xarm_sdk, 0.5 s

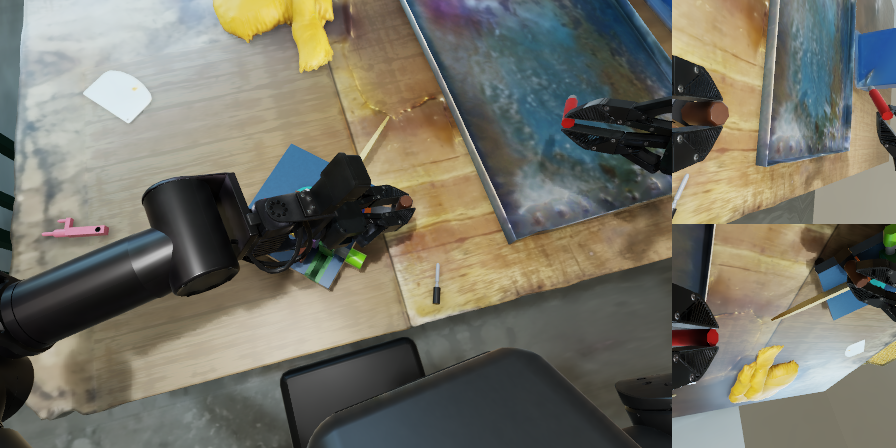R 384 -377 249, 68 55 -48, 57 0 82, 16. L 357 -123 138, 10 -85 -51, -99 -12 1, 22. Camera 170 38 709, 31 -8 -95, -25 -97 0
right.set_servo_cartesian([383.9, -376.9, 248.9, 120.3, -18.2, 118.6])
right.set_gripper_position(131)
left.set_servo_cartesian([357.0, -123.3, 138.3, 179.4, -59.4, -82.4])
left.set_gripper_position(186)

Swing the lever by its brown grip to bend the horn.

right.set_servo_cartesian([384.0, -377.0, 249.0, 120.2, -18.2, 118.7])
right.set_gripper_position(0)
left.set_servo_cartesian([383.9, -131.2, 138.3, 179.8, -59.3, -82.6])
left.set_gripper_position(0)
